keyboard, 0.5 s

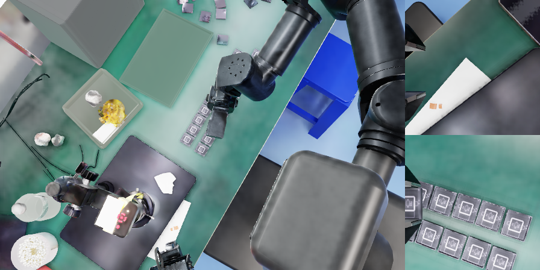R 59 955 267, 0 100 1, -98 0 21, 38. L -73 916 -185, 0 100 0, -33 0 94, 52. Camera 1009, 0 98 18, 100 0 0

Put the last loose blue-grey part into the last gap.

R> a7 f12 w46 e12 x7
